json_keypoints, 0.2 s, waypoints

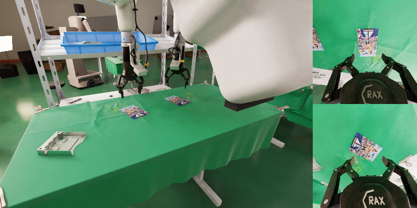R 417 -163 78, -1 1 -100, 73 69 0, 99. L 402 133 81, 1 0 -100, -21 98 0, 100. Camera -345 385 381, 81 -43 -40, -47 -88 0
{"right": {"points": [417.9, -164.1, 198.2, 373.8, -203.9, 78.2, 460.1, -122.2, 78.2]}, "left": {"points": [401.6, 132.2, 201.2, 389.6, 191.2, 81.4, 415.2, 74.3, 81.0]}}

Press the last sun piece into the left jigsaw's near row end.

{"right": {"points": [423.0, -161.9, 202.4, 379.1, -202.7, 82.6, 466.1, -121.0, 82.3]}, "left": {"points": [401.7, 132.2, 201.5, 389.7, 191.0, 81.7, 415.3, 74.4, 81.4]}}
